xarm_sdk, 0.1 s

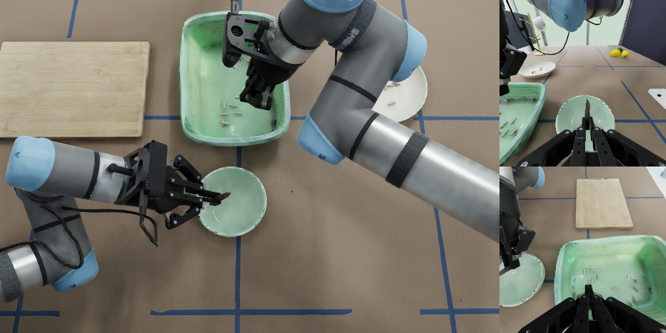R 585 -23 113, 0 36 -93, 100 -1 0, 4. L 393 39 78, -2 -82 -58, -100 2 0, 11. Camera 189 -18 796, 35 -1 -94, -1 -100 1
right.set_servo_cartesian([585.2, -23.4, 112.7, 179.9, -21.4, 89.4])
right.set_gripper_position(34)
left.set_servo_cartesian([393.4, 38.9, 78.4, 179.5, -54.8, -90.5])
left.set_gripper_position(103)

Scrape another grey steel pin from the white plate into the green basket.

right.set_servo_cartesian([660.2, -18.0, 81.0, 179.9, -14.0, 89.3])
right.set_gripper_position(0)
left.set_servo_cartesian([393.4, 38.6, 78.6, 179.6, -54.9, -90.6])
left.set_gripper_position(2)
